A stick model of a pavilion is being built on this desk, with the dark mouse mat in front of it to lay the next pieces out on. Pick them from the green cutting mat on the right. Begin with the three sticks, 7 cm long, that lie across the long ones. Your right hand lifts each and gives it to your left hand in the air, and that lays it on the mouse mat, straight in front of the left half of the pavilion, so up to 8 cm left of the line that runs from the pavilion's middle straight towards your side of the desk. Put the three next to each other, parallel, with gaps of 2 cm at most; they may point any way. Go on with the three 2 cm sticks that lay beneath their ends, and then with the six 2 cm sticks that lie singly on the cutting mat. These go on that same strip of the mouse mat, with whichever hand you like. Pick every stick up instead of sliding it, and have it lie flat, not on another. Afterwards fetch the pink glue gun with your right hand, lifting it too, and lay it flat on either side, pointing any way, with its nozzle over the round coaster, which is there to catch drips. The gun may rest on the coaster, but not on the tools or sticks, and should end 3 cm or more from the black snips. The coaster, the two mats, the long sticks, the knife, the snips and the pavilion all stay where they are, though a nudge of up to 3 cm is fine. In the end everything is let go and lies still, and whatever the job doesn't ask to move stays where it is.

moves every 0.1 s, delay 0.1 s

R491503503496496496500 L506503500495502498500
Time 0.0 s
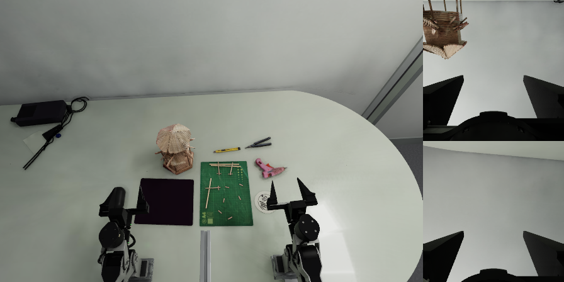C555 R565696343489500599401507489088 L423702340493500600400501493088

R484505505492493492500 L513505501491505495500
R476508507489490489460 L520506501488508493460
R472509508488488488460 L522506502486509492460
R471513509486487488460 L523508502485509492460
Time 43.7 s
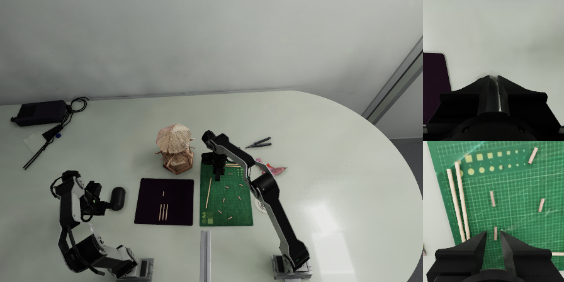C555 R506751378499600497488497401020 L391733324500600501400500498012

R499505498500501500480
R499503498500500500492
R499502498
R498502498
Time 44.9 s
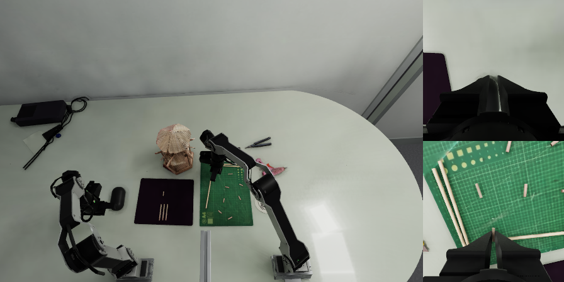C555 R502746375494600497471495404003 L391733324500600501400500498012

R477491487500518508498
R476493487500517508498
R476493488500517508498
R476494488500518508498
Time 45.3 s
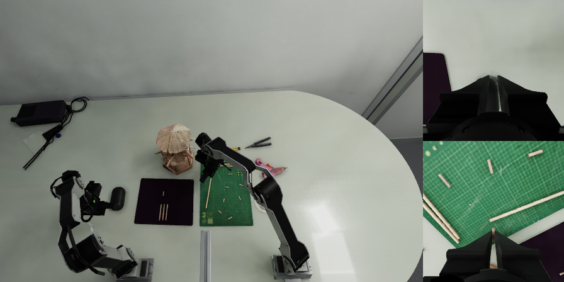C555 R494743371483599500447491416003 L391733324500600501400500498012

R476494488501518508498
R476495487501517508498
R475495487500517508498
R475496488500517508498
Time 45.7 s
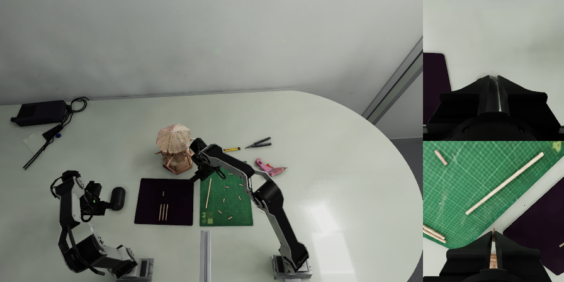C555 R485742367473596506427484434003 L391733324500600501400500498012

R475496488500517508498
R475497488500517507498
R475498489501517507498
R473498489501516507498
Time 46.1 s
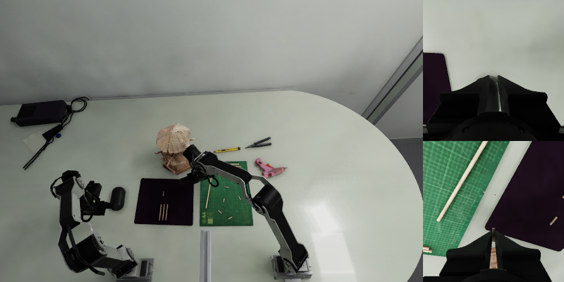C555 R476741363466593514414475456003 L391733324500600501400500498012

R473499487500514506498
R468500487501507504498
R464502486
R461505487
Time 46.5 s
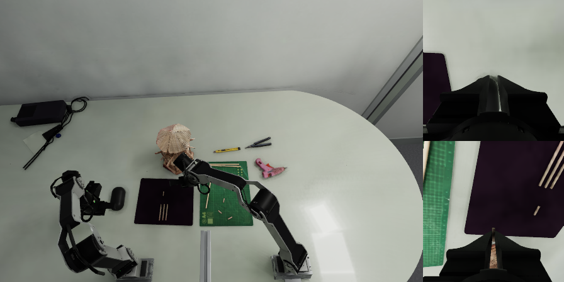C555 R466741359463591520409469471003 L391733324500600501400500498012

R462506488
R475506491
R480509493
R483511495
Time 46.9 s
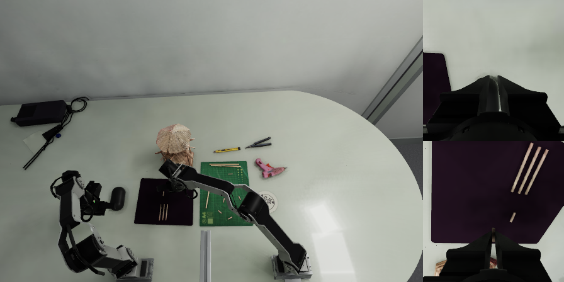C555 R455743355462590520410469469003 L391733324500600501400500498012

R483511496
R486510495
R491510497
R496510499
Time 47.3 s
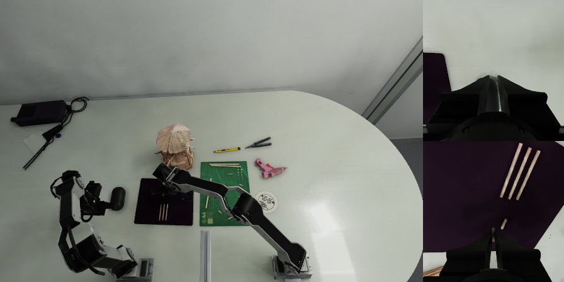C555 R449746353462590520410469469003 L391733324500600501400500498012

R498510501
R498509501
R498508501
R498508500
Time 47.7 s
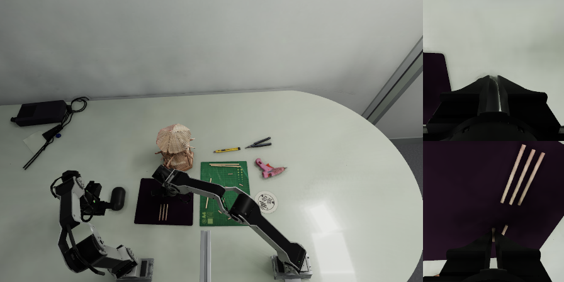C555 R449750353462590520410469469003 L391733324500600501400500498012

R499507500
R499503500
hold
hold
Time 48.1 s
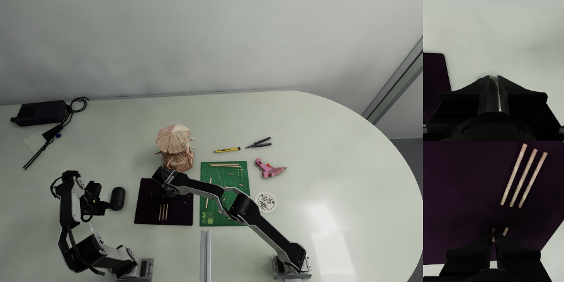C555 R448751353462590520410469469003 L391733324500600501400500498012

hold
R500501500500501500514
R500501500500500500511
R500501501500500500507
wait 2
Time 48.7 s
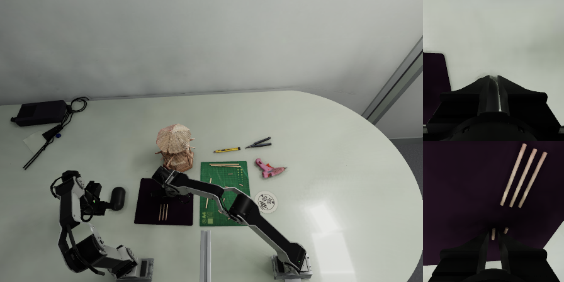C555 R448751353462590520410469470013 L391733324500600501400500498012

hold
R500496500
R500492500
R508484502
R515477504
R525475507
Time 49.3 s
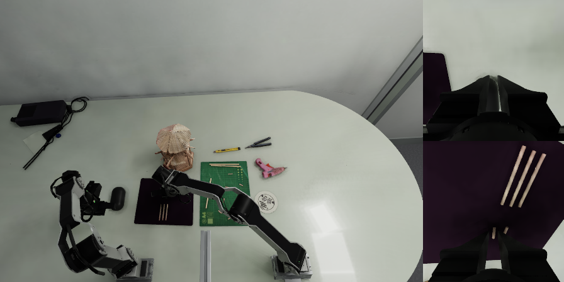C555 R449749353463591520410470470013 L391733324500600501400500498012

R534480509
R538486511500501500508
R538488512500501500508
R537489513500501501505
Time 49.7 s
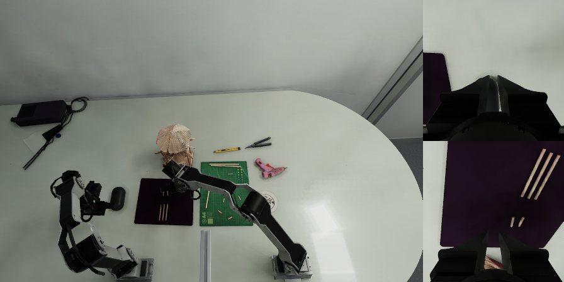C555 R460744355463591520410470469017 L391733324500600501400500498012

R538491513
R536492512501495499500
R533493511501488496500
R531494511501485495500
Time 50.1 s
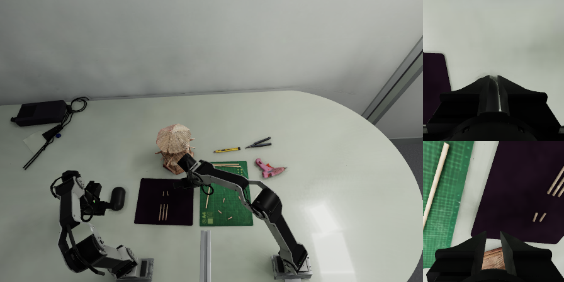C555 R473743359463591518412472462020 L391733324500600501400500498012

R530496511500484494500
R530497511500484494500
R529497512500484494500
R528496513501483494500
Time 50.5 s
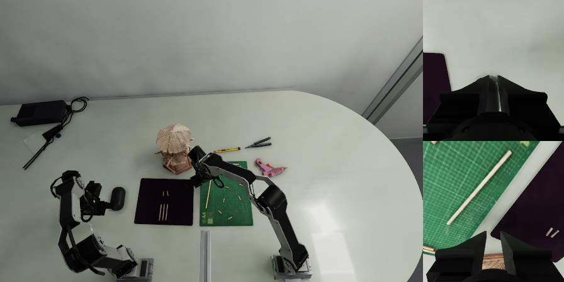C555 R483742362468594510422480441020 L391733324500600501400500498012

R528497513500483494500
R528499513500484494500
R528499513500484494500
R528500513500484494500
